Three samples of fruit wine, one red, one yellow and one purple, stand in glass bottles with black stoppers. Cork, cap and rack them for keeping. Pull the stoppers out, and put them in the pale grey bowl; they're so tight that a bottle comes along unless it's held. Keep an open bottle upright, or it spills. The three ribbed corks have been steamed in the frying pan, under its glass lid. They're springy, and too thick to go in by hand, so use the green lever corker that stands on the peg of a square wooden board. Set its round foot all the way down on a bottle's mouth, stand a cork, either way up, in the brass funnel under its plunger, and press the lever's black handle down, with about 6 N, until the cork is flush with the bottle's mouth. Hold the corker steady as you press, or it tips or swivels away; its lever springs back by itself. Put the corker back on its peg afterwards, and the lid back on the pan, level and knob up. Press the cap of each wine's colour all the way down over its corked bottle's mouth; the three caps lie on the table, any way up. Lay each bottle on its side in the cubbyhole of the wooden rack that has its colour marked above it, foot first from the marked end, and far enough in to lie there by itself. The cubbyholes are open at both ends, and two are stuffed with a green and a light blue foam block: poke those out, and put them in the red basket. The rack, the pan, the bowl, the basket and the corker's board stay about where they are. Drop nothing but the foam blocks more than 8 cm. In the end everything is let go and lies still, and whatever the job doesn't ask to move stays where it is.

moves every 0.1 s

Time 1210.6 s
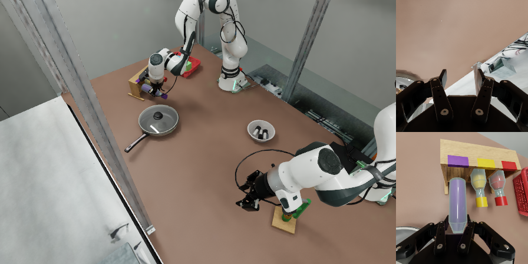C550 R430757552483593533553480583051e519619579 L539698341451586514472499404058e682618370

R497498508502495501490
R497498508502495501490
R499499508502497501490
R501499505
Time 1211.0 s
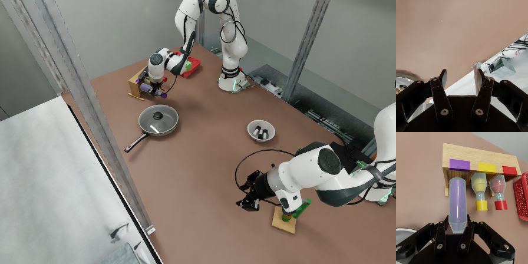C550 R429756554481592534550479584051e519619579 L539698341451586514472499404058e682618370

R503500502
R504500501
R503499500
R502498501
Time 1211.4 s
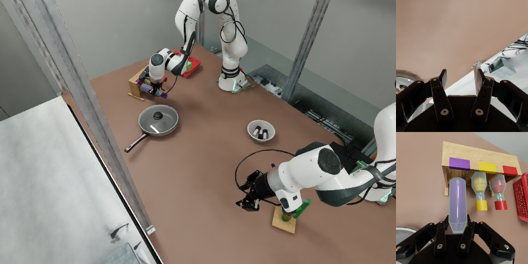C550 R430757554481592534549479585051e519619579 L539698341451586514472499404058e682618370

R501497501
R501497501
R501497501
R501497501
R501498501
hold
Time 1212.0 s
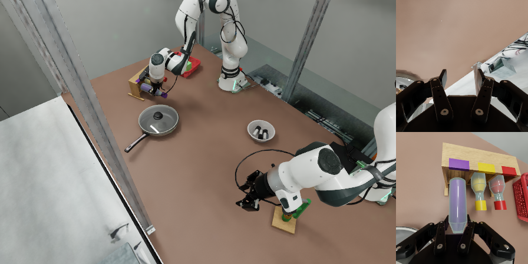C550 R430756554481592534549479585051e519618579 L539698341451586514472499404058e682618370

hold
hold
hold
hold
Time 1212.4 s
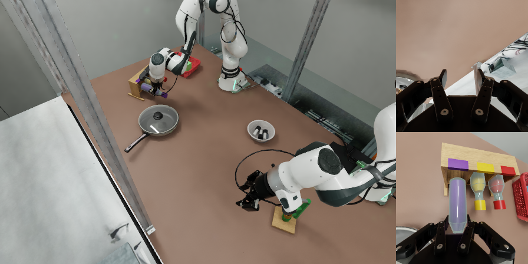C550 R430756555481592534550479584051e519618579 L539698341451586514472499404058e682618370

hold
R499500500
R498500500
R496500501
R495500502
R493501503
R491501504
R489501504
R488501504
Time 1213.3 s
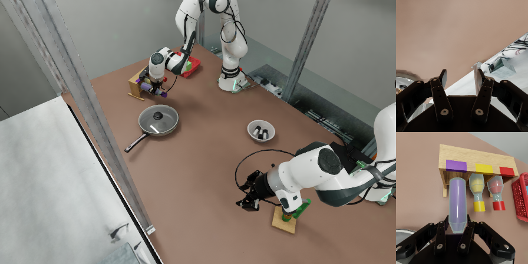C550 R429756556481592534551479584051e519618580 L539698341451586514472499404058e682618370

R487501503
R486501503
R487502502
R488503501
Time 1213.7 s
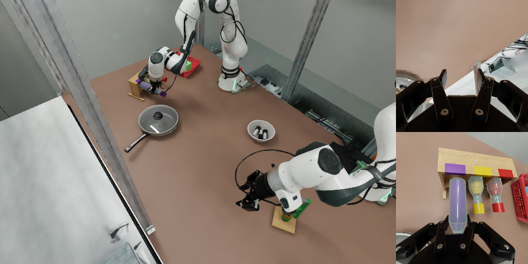C550 R428756557480592534551480583051e519618580 L539698341451586514472499404058e682618370

R489504500
R490504500
R490504500
R490504500
R490504500
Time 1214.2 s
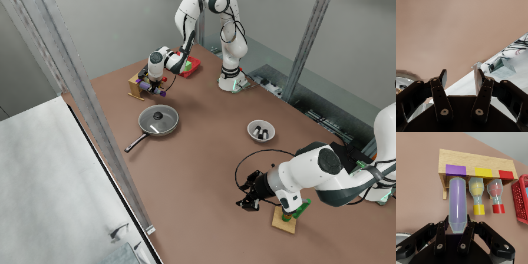C550 R427755557480592534550480584051e519619580 L539698341451586514472499404058e682618370

R492504500
R496505498
R500503497
R503501496
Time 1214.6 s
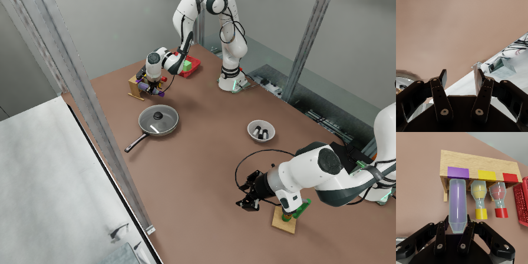C550 R424757558481592534550479584051e517620580 L539698341451586514472499404058e682618370

R504499497
R503498499
R503497501
R502497502
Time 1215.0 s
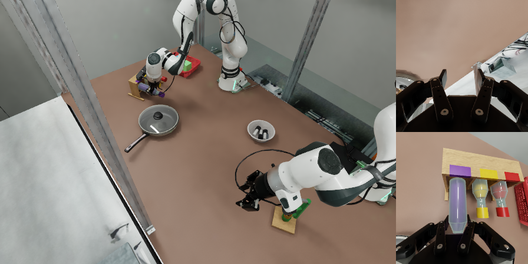C550 R425757557480592534549479585051e516620579 L539698341451586514472499404058e682618370

R502497502
R502497501
R503497501
R503497500
R503498500
R503498501
R503499501
R504500501
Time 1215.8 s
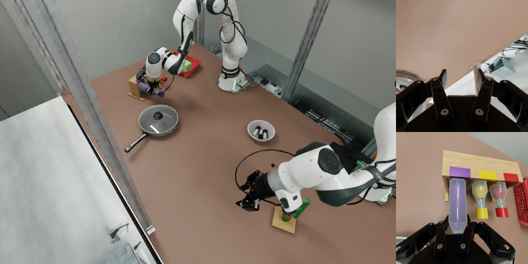C550 R424756557480592534549479585051e517620580 L539698341451586514472499404058e682618370

R504501501
R503501501
R502500500
hold
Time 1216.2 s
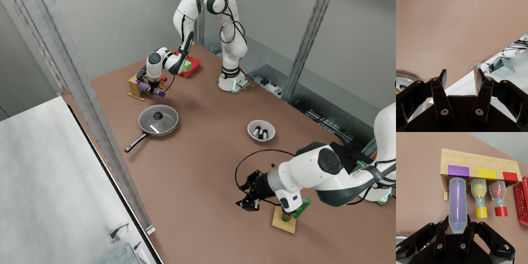C550 R425757557480592534550479584051e517619580 L539698341451586514472499404058e682618370

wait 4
R500501500
R499502501
R496504502
R493505504
R488506507
R483506510
R477506512
R472506512
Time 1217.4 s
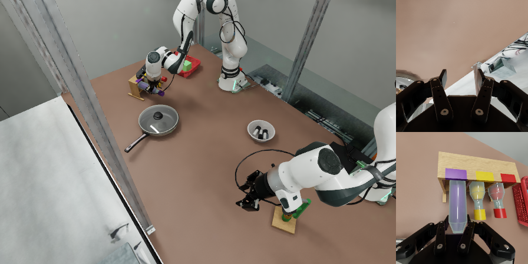C550 R424756559480592534551480584051e517620580 L539698341451586514472499404058e682618370

R468507513
R466509514
R466510514
R466511514
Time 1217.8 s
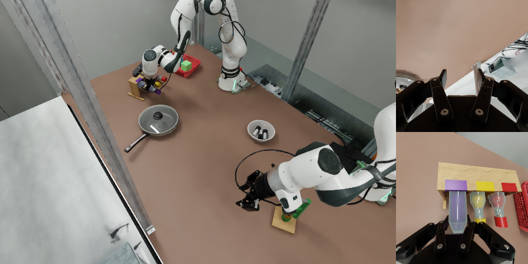C550 R418755563480592534551480583051e514621581 L539698341451586514472499404058e682618370

R467511513
R469510512
R471509510
R474509508
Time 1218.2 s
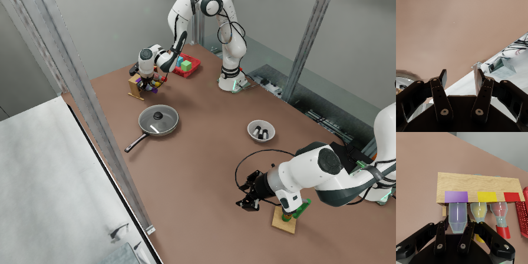C550 R412756566480592535551480583051e511623582 L539698341451586514472499404058e682618370

R478508506500498498490
R482508503500498498490
R486509501500498498490
R488509500500498498490
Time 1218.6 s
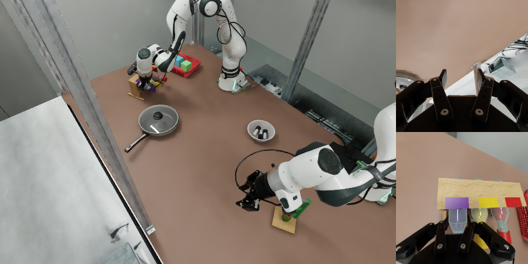C550 R409755567479592535551480584051e510624582 L539698341451586514472499404058e682618370

R490509500500498497490
R490509501500498497490
R490509501
R490508501
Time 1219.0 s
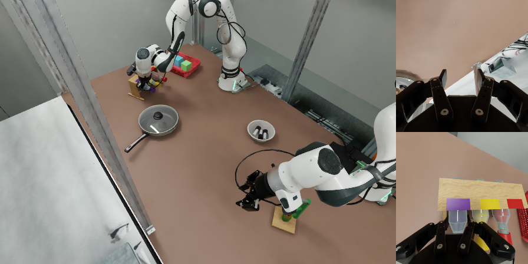C550 R408756567481592534550479584051e509624582 L539698341451586514472499404058e682618370

R492507500
R496504500
hold
hold
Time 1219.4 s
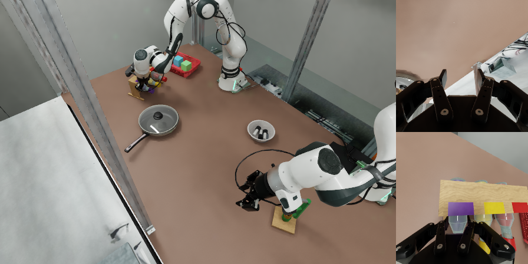C550 R406758568481592535549478584051e507626581 L539698341451586514472499404058e682618370

R502499499
R502499499
R502499499
R502499499
R502499499
R502499499
R502499499
R502499499
R502499499
R502499499
R502499499
R502499499
R502499499
R502499499
hold
R502500499500500501514
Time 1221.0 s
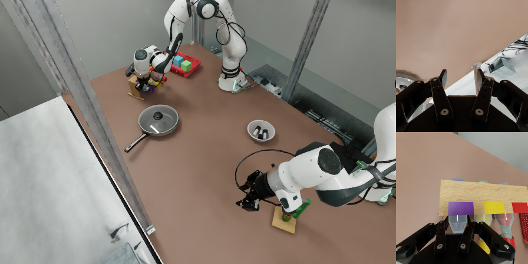C550 R406758568481592534549478584051e507626581 L539698341451586514472499404058e682618370

R501500500500500501514
R501500500500500501514
R500500501500501501508
R501503502
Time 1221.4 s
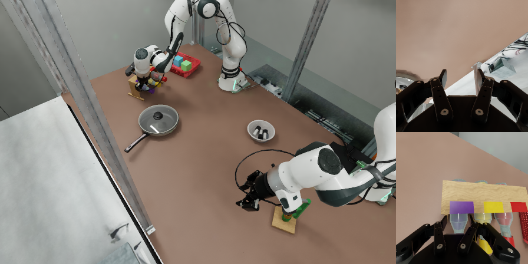C550 R406756567480592534549479585065e508625581 L539698341451586514472499404058e682618370

R501505503
R500506503
R499505502
R498503502
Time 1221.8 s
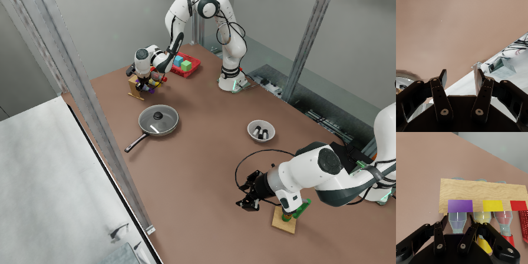C550 R407757567481592534549479585065e508625582 L539698341451586514472499404058e682618370

R497503501
R497502501
R498498499
R499494497
R501483493
R504471489
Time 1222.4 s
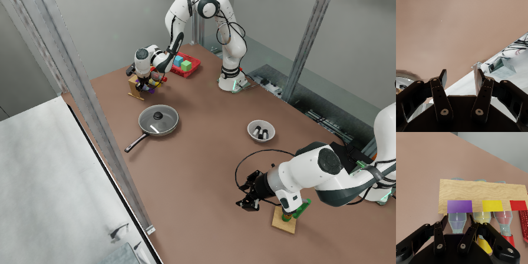C550 R407756567480592534550480584065e509625582 L539698341451586514472499404058e682618370

R507459484
R511450482
R518444481
R522441481
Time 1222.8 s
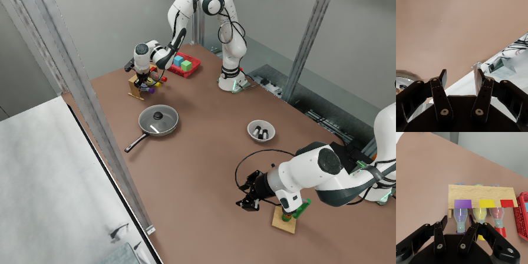C550 R408745562478592534551481584065e514621582 L539698341451586514472499404058e682618370

R528438481501499497500
R533437481501499496500
R536438482500499496500
R538440482500498496500
